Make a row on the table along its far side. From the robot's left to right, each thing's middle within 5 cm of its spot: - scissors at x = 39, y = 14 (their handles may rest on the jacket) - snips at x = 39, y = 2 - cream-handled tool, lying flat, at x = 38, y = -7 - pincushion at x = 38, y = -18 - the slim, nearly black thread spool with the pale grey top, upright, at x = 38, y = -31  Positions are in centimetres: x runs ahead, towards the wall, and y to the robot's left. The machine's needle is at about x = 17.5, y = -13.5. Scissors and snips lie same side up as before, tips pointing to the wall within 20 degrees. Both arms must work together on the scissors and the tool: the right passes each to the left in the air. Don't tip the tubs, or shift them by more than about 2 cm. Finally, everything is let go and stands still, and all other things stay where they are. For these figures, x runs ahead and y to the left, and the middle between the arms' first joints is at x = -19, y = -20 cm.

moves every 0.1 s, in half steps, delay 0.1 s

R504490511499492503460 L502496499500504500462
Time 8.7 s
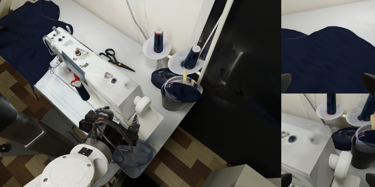C563 R485620296523558578596500472083e412620222 L328655425570559540550500413083e283630322

R508482521499482503460 L505494497501508497462
R514462550503468510462 L513486494501516495476
R518448576507458515481e627422486 L519478493501522495494e464478526
R514446601516462523492e628422502 L536472494503528493500e457474538
R510458613522468533500 L551476492502530492500
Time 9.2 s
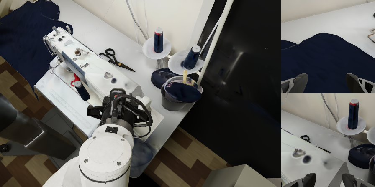C563 R487609312494553584599511500031e431611222 L334650424578555529535500406045e279627327

R500468624528480542500 L563474492503532489500
R496478629528492546500 L569474494505532490500e477484554
R488500631523502554500e552494539 L563476492504532488500e471476557
R483518630518508557500e542496535 L551480488503532489500
R478546623505512558500 L532482490500530488500
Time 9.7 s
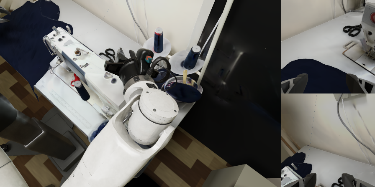C563 R486605346473522594585552512031e450607232 L350644421589546506506501400045e273623341

R476560619494514560500 L518480491498528489500e478468556
R479574608480514556500 L505484497498522492500e471458545
R481588600472512554500e539508561 L498492497498518497500
R487594587461510547500e545494564 L497496495498512497500
R495608573449508543500 L497494499498506497500e483468518
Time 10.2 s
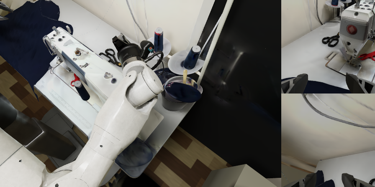C563 R482626372475529592548587486031e458612248 L352639419591540488486500401045e269617351

R498598559446508535500 Le477460512
R501594551445508529500 L497504499
R504586542443510525500
R505584539439512523500e530484603 Le487476506
R504578533438520517500e519486601 Le485470507
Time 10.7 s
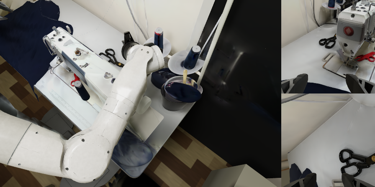C563 R482652384469565569520576438031e465613270 L352639419591538486485500401045e266612353

R501572529436528511500
R490560522441534507500
R485550518445540505500
R479544512449546501500 Le488470507
R473538509452550498500 Le486468508
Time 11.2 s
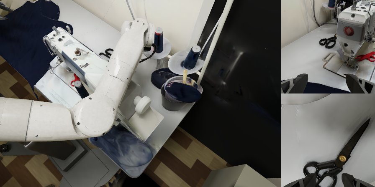C563 R480668389483592534486532406031e466611292 L352639419591539486485500401045e265609353

R473528505462542499500
R476520503472534500500
R486514499481526500500
R488510500486518499500e502480520 Le491476508
R496506500493510500500e506480510 Le492478507
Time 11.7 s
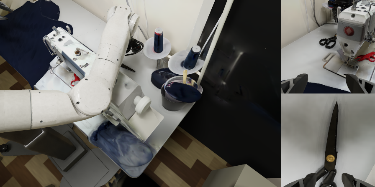C563 R474673389489598515458509410031e463610303 L352639419591539486485500401045e263606354

R504500500
R503500498
R502500499
R502500499
hold
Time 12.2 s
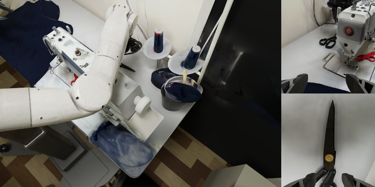C563 R475673389490599514457509410031e463609304 L352639419591539486485499401045e263604355

hold
hold
hold
R494516501
R487530506500502500500
R470558511497504499500
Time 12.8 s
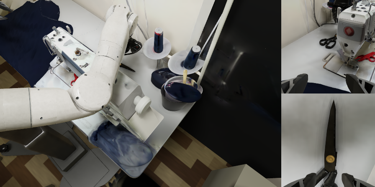C563 R474675390491598515456509410031e462610305 L352639419591539486485500401045e263604355

R459576518497506499500
R467576511
R484566505
R495544503
R492528502
